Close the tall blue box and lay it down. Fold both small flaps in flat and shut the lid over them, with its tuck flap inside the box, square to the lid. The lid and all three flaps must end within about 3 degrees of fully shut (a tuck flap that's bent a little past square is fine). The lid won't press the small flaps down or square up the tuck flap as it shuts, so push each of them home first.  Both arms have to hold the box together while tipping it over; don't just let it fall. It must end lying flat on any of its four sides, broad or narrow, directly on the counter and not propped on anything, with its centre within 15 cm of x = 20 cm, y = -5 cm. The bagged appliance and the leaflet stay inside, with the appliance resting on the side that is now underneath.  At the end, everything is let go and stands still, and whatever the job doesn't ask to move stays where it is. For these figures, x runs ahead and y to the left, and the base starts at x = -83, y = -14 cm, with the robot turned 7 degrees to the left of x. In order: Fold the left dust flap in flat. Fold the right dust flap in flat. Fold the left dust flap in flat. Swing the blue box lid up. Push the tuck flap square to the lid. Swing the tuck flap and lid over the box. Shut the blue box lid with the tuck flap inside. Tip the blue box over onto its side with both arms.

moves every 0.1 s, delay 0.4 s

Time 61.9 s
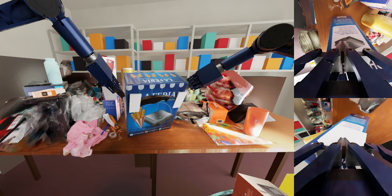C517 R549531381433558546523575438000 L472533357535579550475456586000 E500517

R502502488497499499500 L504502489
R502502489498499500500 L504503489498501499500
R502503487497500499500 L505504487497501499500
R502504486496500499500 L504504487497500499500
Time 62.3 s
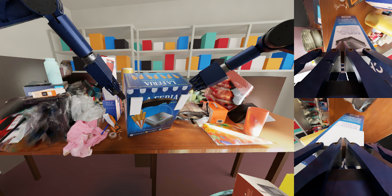C517 R550533376434562543524572435000 L474534351535580548474460588000 E500517

R502504487497500500500 L505503487497500499500
R502503489497500500500 L504503489
R502503488497499499500 L504504489498501499500
R502504487497499499500 L504505488497500499500
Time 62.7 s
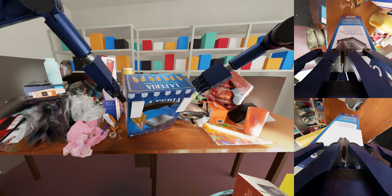C517 R552534371435565540526568431000 L475536346537582544473464589000 E500517

R502505487497500499500 L504505488497500499500
R502505487497500499500 L505504488497501499500
R502503489497500500500 L504504490
R502504489497500500500 L504505490498500499500
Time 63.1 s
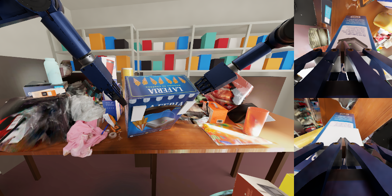C517 R554536365436568537527564428000 L477537341538583541473467591000 E500517

R502506488497500499500 L504506489497500499500
R502506488496499499500 L504506488497500499500
R502506487496499499500 L504506488497500499500
R502505489 L503505490
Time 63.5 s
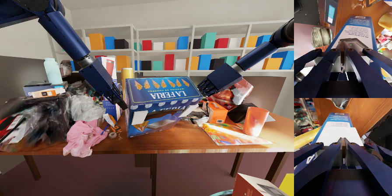C517 R555538361437570534527560425000 L479540336539584538473471592000 E500517

R502505490497500500500 L504505491498500499500
R502506489496500499500 L504506489497501499500
R502507488497500499500 L504507489497501499500
R502507488497500500500 L504507489
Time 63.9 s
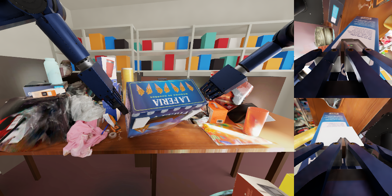C517 R557541356439573530529556422000 L480542331540585534472476593000 E500517

R501506490497499500500 L503506491498500499500
R501506490497500499500 L503506491
R502507489 L504507490498500499500
R502508489498499499500 L504508490497500499500
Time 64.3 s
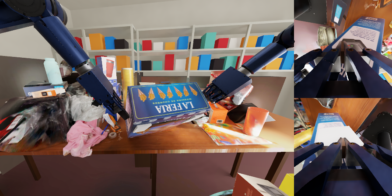C517 R558544351440575527529552420000 L482545326541586531472480594000 E500517

R502508489496499499500 L503508490497500499500
R501507491497500500500 L503506491
R501507491498500500500 L503507492499501499500
R502508490498500500500 L504508491498501499500
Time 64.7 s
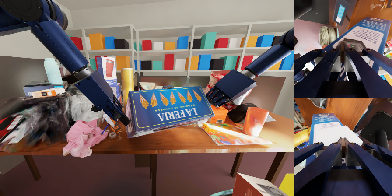C517 R560547347441577524530548418000 L483548322542586528471483594000 E500517

R502509489497500500500 L503508490498500499500
R502509489497499499500 L503509490498500499500
R501507491 L503507492
R501507492498500500500 L503507493498500500500
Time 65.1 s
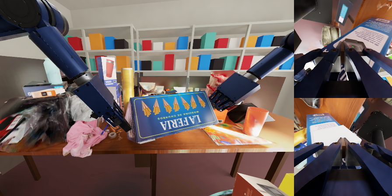C517 R561550343442579521530544416000 L484552318543587525472487595000 E500517

R502509491 L503509492
R502510490498500500500 L504510491499500499500
R502510490 L503510491498500499500
R501507493498500500500 L502507494
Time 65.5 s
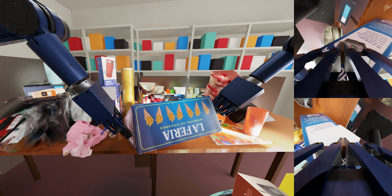C517 R562554339443580517531541414000 L486555314544587523471490595000 E500517

R501507494 L502507494
R501510492499499500500 L503510493499501499500
R501511492 L503511493
R501511492499500500500 L502511493
